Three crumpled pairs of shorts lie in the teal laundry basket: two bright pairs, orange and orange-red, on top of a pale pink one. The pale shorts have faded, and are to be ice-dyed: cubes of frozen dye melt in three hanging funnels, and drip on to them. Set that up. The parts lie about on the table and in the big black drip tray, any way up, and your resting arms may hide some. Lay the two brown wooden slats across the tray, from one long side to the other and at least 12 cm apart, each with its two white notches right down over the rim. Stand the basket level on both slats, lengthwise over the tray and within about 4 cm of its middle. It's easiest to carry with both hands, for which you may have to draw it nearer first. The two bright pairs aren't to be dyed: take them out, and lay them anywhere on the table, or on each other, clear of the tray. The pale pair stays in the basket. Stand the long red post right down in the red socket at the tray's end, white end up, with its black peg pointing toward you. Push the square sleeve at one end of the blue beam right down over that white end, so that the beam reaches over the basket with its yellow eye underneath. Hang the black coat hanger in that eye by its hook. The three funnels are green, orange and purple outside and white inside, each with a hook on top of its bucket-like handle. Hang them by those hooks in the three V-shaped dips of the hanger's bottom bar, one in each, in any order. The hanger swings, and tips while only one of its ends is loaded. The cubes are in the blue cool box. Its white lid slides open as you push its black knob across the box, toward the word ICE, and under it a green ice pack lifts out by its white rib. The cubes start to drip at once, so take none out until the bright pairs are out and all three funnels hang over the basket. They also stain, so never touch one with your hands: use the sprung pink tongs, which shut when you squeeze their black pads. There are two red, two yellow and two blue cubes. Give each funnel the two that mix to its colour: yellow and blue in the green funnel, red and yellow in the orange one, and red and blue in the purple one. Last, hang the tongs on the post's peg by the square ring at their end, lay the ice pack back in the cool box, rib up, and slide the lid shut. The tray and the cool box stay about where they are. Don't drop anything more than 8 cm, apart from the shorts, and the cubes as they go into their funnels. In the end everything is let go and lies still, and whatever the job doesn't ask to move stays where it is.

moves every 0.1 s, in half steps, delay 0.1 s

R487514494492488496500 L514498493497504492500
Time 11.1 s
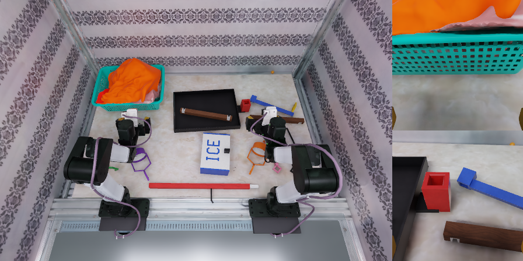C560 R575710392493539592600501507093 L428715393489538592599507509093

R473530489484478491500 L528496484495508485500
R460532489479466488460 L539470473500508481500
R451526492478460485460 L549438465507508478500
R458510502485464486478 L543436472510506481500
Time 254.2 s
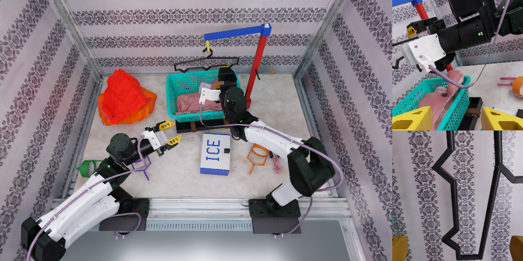C560 R525655402483500599508400501075 L487663346586504551546540421035

R521488421493480522500 L521550486505512543500
R526490423490476527500 L517548488505510543500
R530494423489474529500 L518548490505510543500
R527504433488476526500 L516534490506508536500
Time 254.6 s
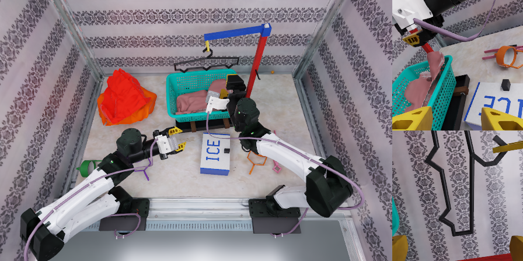C560 R530652390475497597520402503075 L491671343587523544529548417036

R532502434487476528500 L514536491508508540500
R532506429487474530500 L511542490509510543500
R526512442487476524500 L508534493506508536500
R523510434488474526500 L505536490507508538500
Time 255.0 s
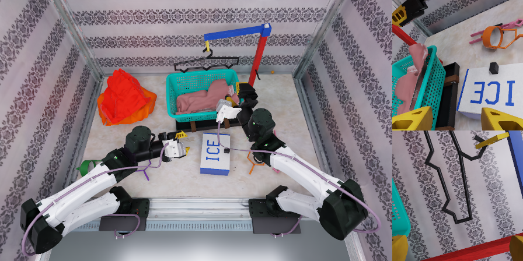C560 R536651379467494594534406506075 L494676341584537540515555418035

R522512431489472527500 L502540489508510542500
R518518438488476521500 L502530489508508535500
R518518430490474527500 L496534489508510540500
R514520425489470529500 L490538484510512545500
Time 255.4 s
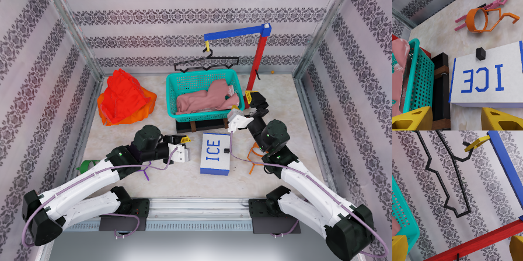C560 R540650371460490591543410509075 L495680339579548537502558419035

R511526441487474524500 L492530488506510536500
R503522454486476526500 L482534485508510540500
R493528469483476529500 L472540482507512544500
R488534477478476529500 L464542477508516552500
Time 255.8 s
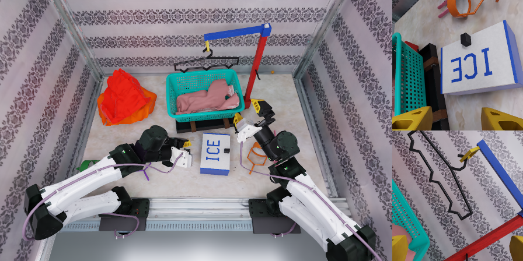C560 R542653363452486586555418517075 L494685337571562534485560422035

R488514479483478529500 L455544476507516555500
R490492484491484522500 L440544475507516557500
R495490487495490517500 L431544474506516557500
R499492490497494510500 L423542474504518558500
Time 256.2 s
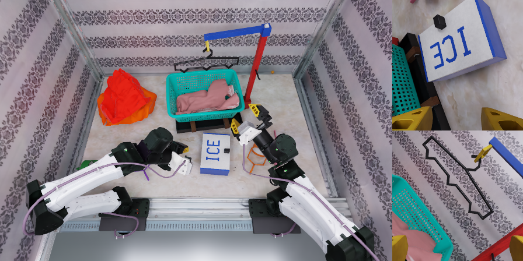C560 R541656362447487584561425527075 L489690333557576532465557426035

R500494489498494507500 L419540474504518558500
R501496491499496504500 L414538473503518556500
R500496489499496504500 L412538472501518557500
R502496493 L408536473501520557500
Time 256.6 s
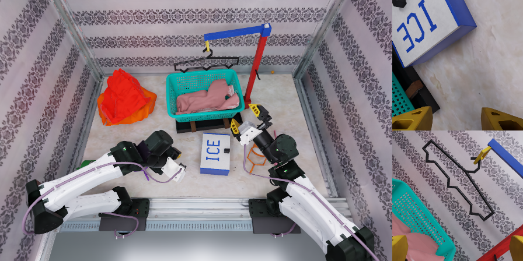C560 R541655361447486583562427528075 L479695331540587529446548431035

R501500496 L408532473500520555500
R500504500 L406530474500522555500
R500506500 L405528472499522556500
R501506502 L403528473497524556500
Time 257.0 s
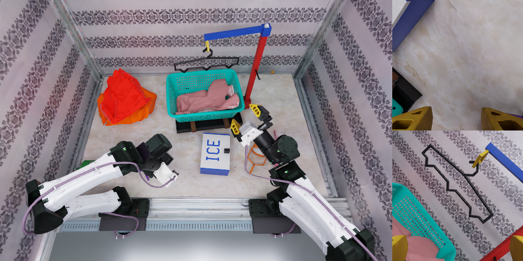C560 R541654360446485583563428528075 L469699328523593527431535437035

R501506502 L406526474495522553500
R501506502 L419522476495518546500
R501506502 L424520476494516543500
R501506502 L428520477493514541500
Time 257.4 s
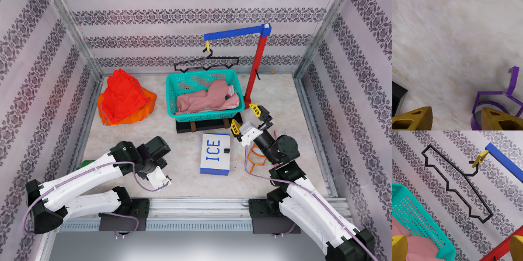C560 R541654360446485583563428528075 L462700327511596527422525443035

R501506502 L432520475492514537500
R500506500 L434520477491512535500
R500504500 L441518477492510531500
L443516478492508531500
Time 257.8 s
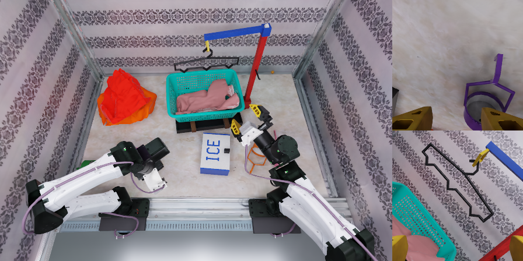C560 R541655360446486583563428528075 L458701326504596527417518448035

L443516476492508531500
L441516477490508531500
L441516477490508531500
L447514476490506527500
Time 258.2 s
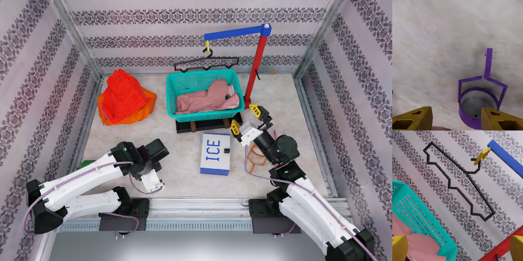C560 R541655360446486583563428529075 L455702326499596527414513450035

L453514476490506525500
L456512477491504522500
L458512479490502520500
L459512481490502520500
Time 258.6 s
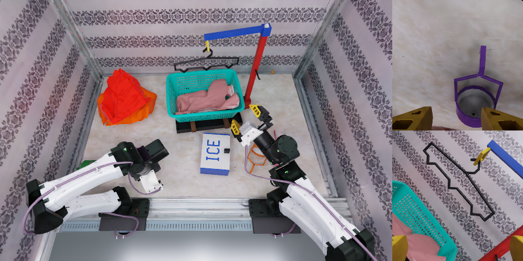C560 R541655360446486583563428529075 L454702326497596527413511451035

L459512481492502520500
L464510481492502518500
L473506484494502513500
L481502490496500508500
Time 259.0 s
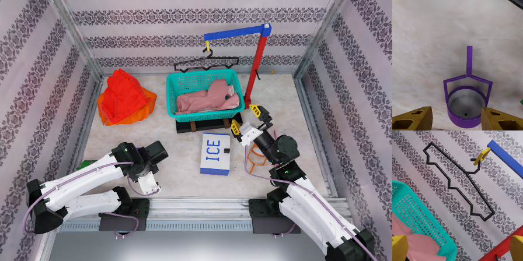C560 R541655360446486583563428529075 L451703324492597524412504452035

L490500495
L495500498
hold
hold
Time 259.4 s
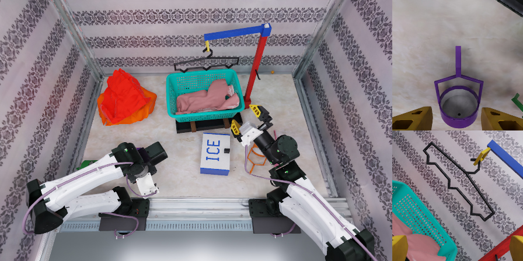C560 R541655360446486583563428529075 L449703323489597523412501452035

hold
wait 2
L501522508
L500544517504502499500
L499556522
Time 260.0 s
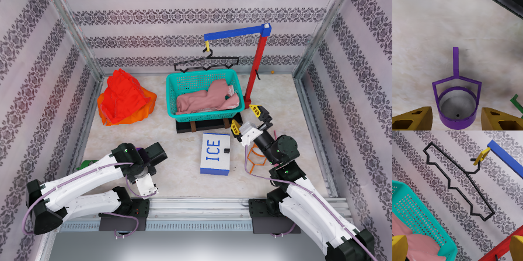C560 R541655360446486583563428529075 L447707322486597521412498452035

L506554530508500493500
L514544533509500490500
L518538534509500490500
L521522531509502490500
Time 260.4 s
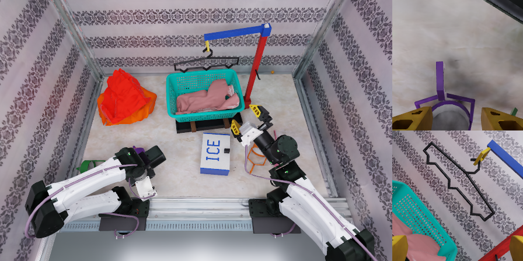C560 R541655360446486583563428529075 L445715323485597521412497452035

L519522529509502490500
L516522528508500493500
L513524525506500494500
L514516522506500494500
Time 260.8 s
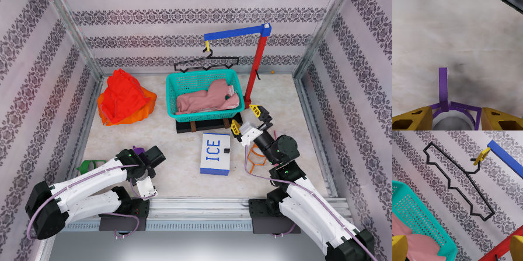C560 R541655360446486583563428529075 L445719325486596522412498453035

L516514522506500494500
L514516521504500494500
L512518521504498494500
L512520521504498494500
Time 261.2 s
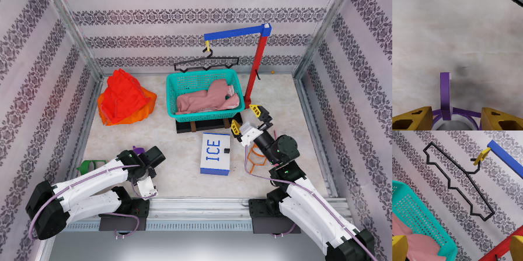C560 R541655360446486583563428529075 L445721326487596523412499453035

L513516519504500494500
L515510518504500494500
L514506516504500494500
L514504516504498494500
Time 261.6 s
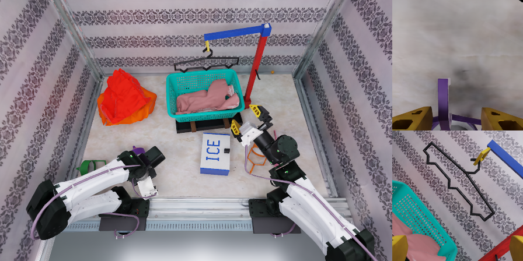C560 R541655360446486583563428529075 L445723327487596523412499453035

L512504515502498495500
L511502513
L511502513
L512502511
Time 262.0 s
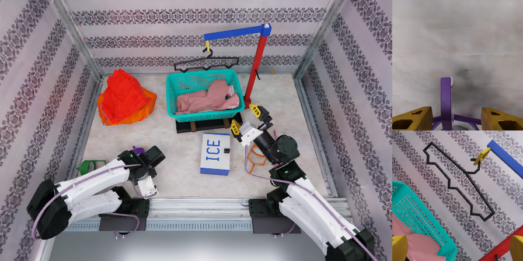C560 R541655360446486583563428529075 L445723327487596524412500453035

L509500507
L508500504
L504498501
hold
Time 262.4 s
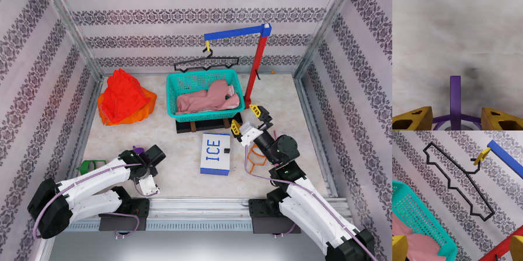C560 R541655360446486583563428529075 L446723328488596525412502453035

hold
hold
L500498500500500500465
L500498500500500500465
L500498500500500500487
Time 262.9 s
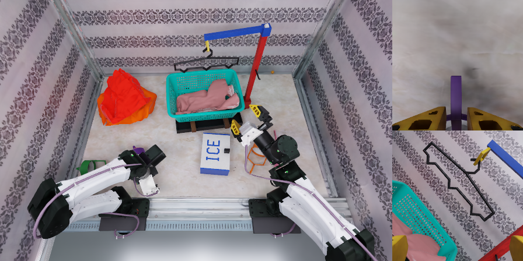C560 R541655360446486583563428529075 L446723328488596525412502453007

L500498500500500500494
L500498500500500500494
L500500500500500500494
L490484489496498506494
L480468480491498510494
L490446484494492502494
L503432490498486494494
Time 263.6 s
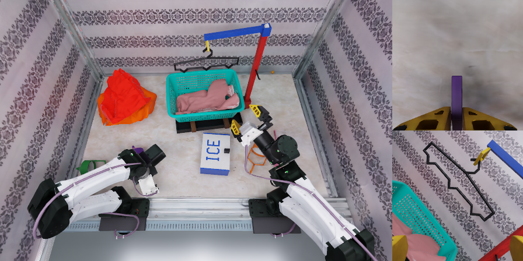C560 R541655360446486583563428529075 L446721328487596523412500452007

L523434505506478481494
L534442513510472473494
L538458516510466469494
L540466518509460467494
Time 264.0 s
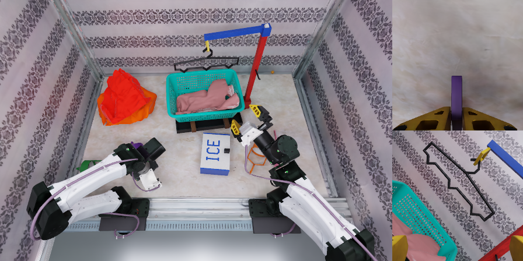C560 R541655360446486583563428529075 L450712331494596527418511443007

L546470522511458464494
L552470528513456459494
L557470535514456457494
L560470538516454454494
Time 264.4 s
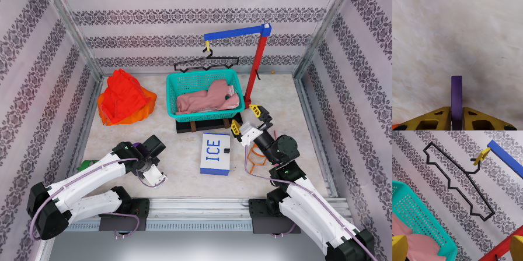C560 R541655360446486583563428529075 L454709332500596529433522429007

L560466542516454454494
L560464544517454453494
L558458549517454453494
L558454549517456453494
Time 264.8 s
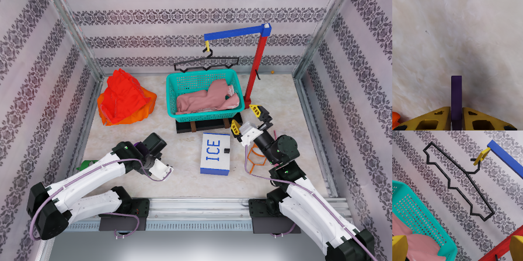C560 R541655360446486583563428529075 L458708336508594534452534419007

L555446555519456453494
L554442555519456453494
L552434558521456452494
L549428561524454453494
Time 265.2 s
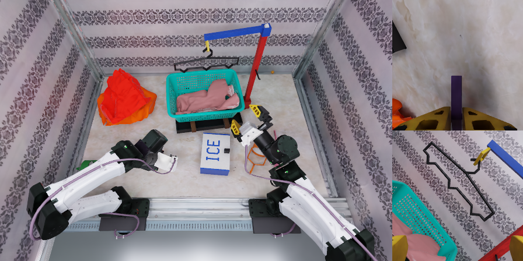C560 R541655360446486583563428529075 L464703341516589543478545414007

L547418562526454453494
L544412563528454452494
L540404564529456451494
L540400564531458451494
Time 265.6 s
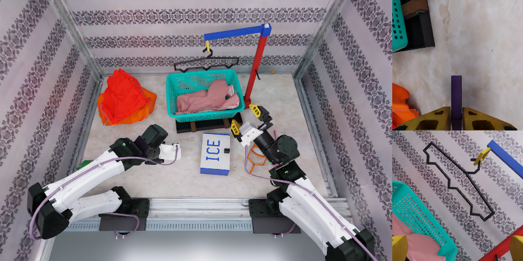C560 R541655360446486583563428529075 L467695347521582553505553415007

L541394562531458451494
L540390560532460448494
L542386557532460446494
L541382555533460444494
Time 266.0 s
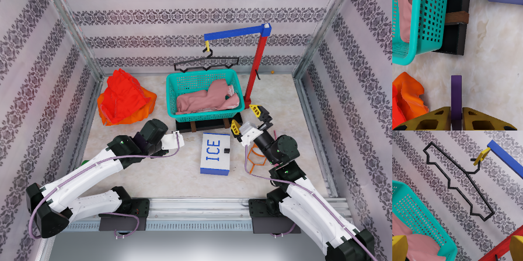C560 R541655360446486583563428529075 L471685353524573564529558423007

L543380555533462444494
L543378555532462442494
L545376556530462441494
L546374558529462439494
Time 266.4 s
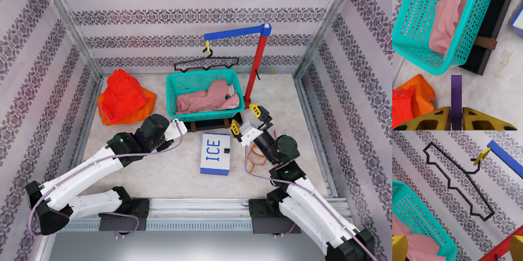C560 R541655360446486583563428529075 L475674358526562574551556435007

L549376561528462437494
L549378561528460435494
L553380564526460436494
L555382565525460434494
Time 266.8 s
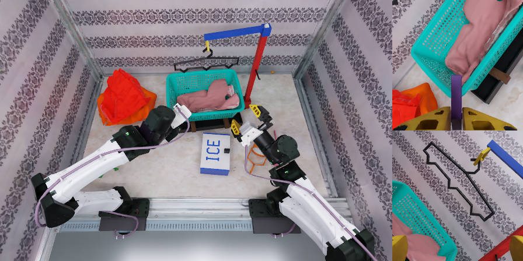C560 R541655360446486583563428529075 L481665365525553581569549447007

L559388570523462434494
L560396572524464436494
L562406573522466437494
L565414575521466439494
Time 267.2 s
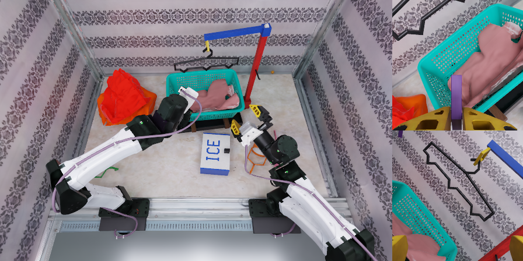C560 R541655360446486583563428529075 L491656376520544588586534463007

L549424555521474450494
L547432555521476452494
L549440559519476453494
L554444568519476453494
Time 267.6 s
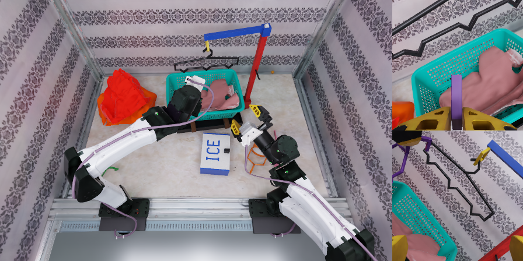C560 R541655360446486583563428529075 L498654383517540590593524472007

L553454570519476453494
L540462558518480460494
L530458553518482462494
L520458550520484465494
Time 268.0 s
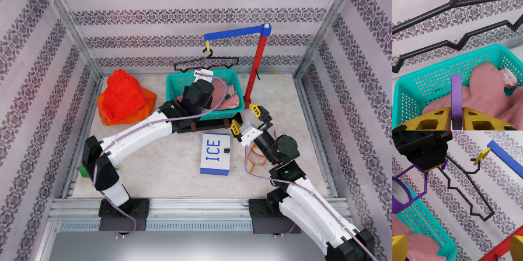C560 R541655360446486583563428529075 L507657392515537592597513479007

L514458552518484468494
L510464552518486472494
L507468549517488477494
L505468543518490479494
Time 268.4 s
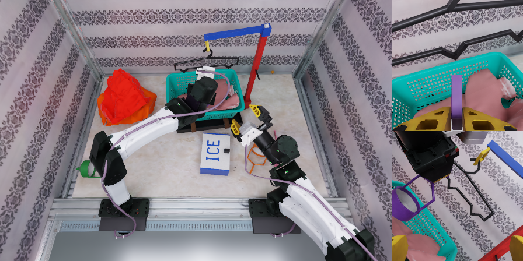C560 R541655360446486583563428529075 L509659397513536593598508483007

L505466538518492479494
L508464535518494479494
L510466533516494479494
L511468530515496482494
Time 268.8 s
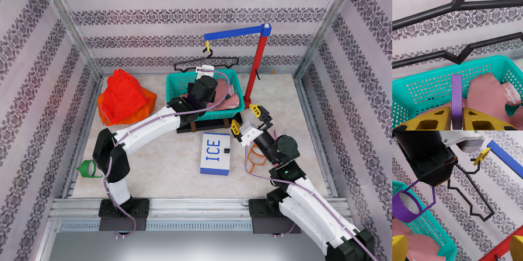C560 R541655360446486583563428529075 L508660400511534593599507485007

L511470530515496482494
L511466530515498482494
L511460526517498481494
L512456521515498482494
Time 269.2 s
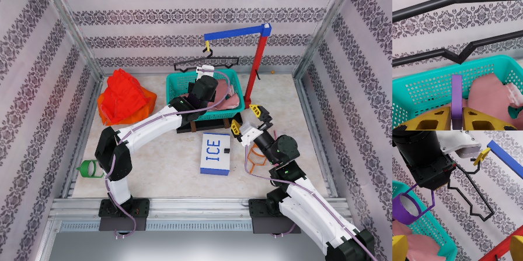C560 R541655360446486583563428529075 L508662402510535593599507486007

L512456517515498482494
L512456515515498482494
L510460516515498484494
L510460516514498485494
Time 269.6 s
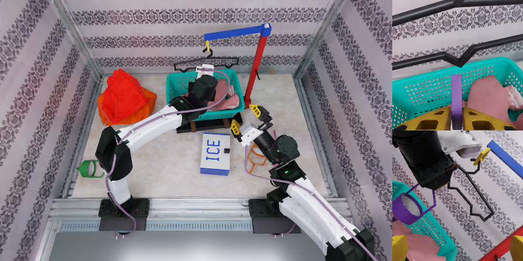C560 R541655360446486583563428529075 L508662403511534594599506486007

L509462514514498485494
L506468511511500488494
L503478508507500491494
L499488504504500494494
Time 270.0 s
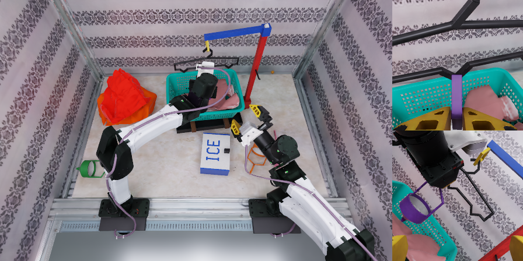C560 R541655360446486583563428529075 L510658405512528595599502487007

L501494502
hold
hold
hold
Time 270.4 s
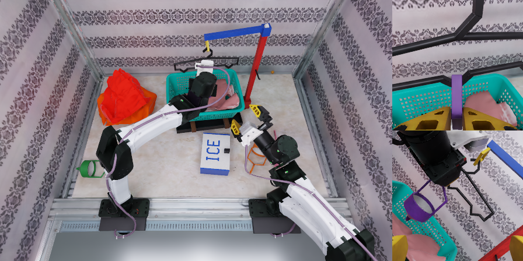C560 R541655360446486583563428529075 L510657405512527596599500487007

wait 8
L501502508
L505504520501502502494
L506504528
L507504531
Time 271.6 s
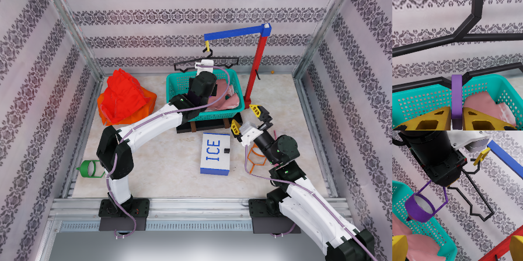C560 R541655360446486583563428529075 L510657406513527595599500487007

L507500531
L509496531
L505492532503500501494
L503492533504496501494
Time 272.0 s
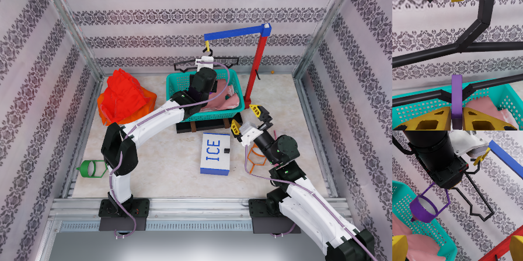C560 R541655360446486583563428529075 L511657412513526596599498487007

L502496523
L500500513
L502500506
L501498504
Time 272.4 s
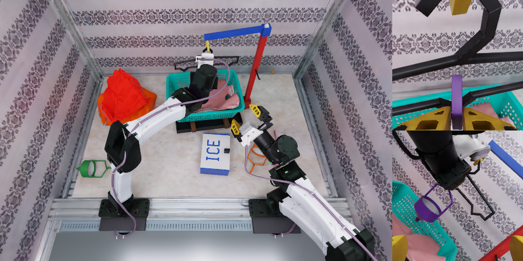C560 R541655360446486583563428529075 L511657414512526596599498488007

L501508504
L501518504
L501526502
L501534502
L500540500498500507494
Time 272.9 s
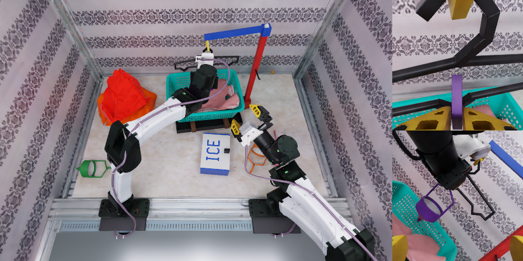C560 R541655360446486583563428529075 L511658414512525596599497488007

L500536500
L499534498
L499538498
L499534498
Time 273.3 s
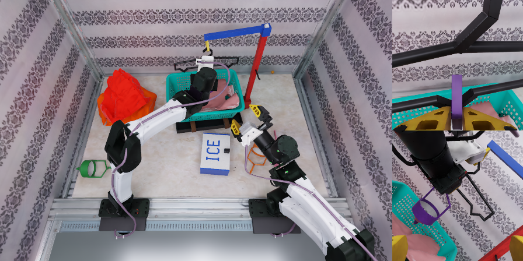C560 R541655360446486583563428529075 L511660414512525596599498488007

L499524498
L499518498
L499518498
L499520498
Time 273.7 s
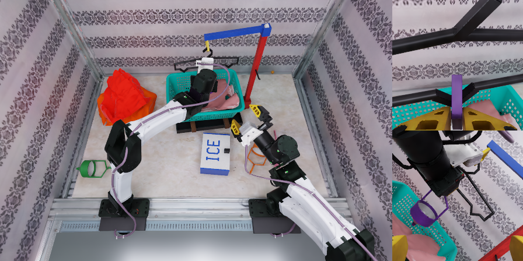C560 R541655360446486583563428529075 L511661414512525596599498488007

L499520498
L499516498
L499508498
hold
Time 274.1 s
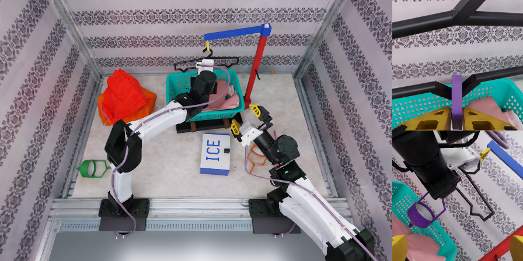C560 R541655360446486583563428529075 L511664414512526596599499488007

hold
hold
hold
R493524498497496486500 L500500500500500500520
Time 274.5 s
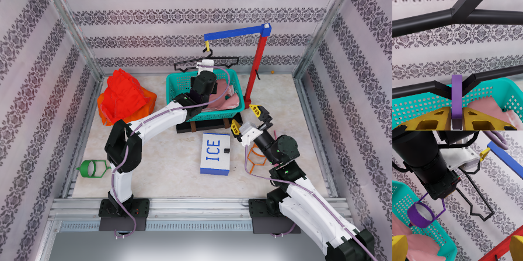C560 R541655360446486583563428529075 L511664414512526596599500488007

R486546496493494473500 L501496502500500500520
R483574495488492460460 L501496502500500500515
R483596493484490450460
R488606491481490445478 L491498482498496501500
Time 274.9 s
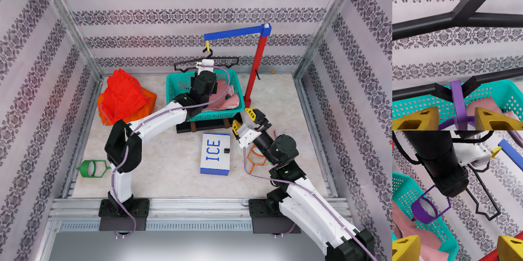C560 R540659360443493582555422531046 L511663414512525596599499488026

R494610489480492443500 L485496463498492501500
R505608490479494442500 L480492443498492501500
R512602487481496441500 L480474426
R520592484480496439500 L485442416504502492500
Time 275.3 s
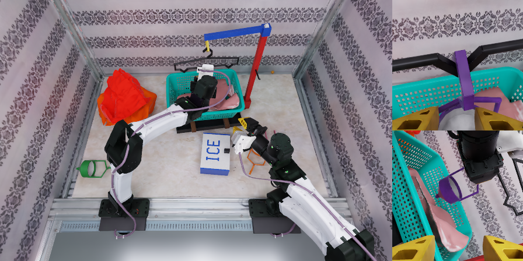C560 R539673359442516580530413539034 L510669410508529595599504490026

R522584479479496440500 L489426417505506490500
R526578478479498442500 L484426414507516489500
R529576475478498444500 L483436411506524492500
R526570478479500454500 L484452425504524494500
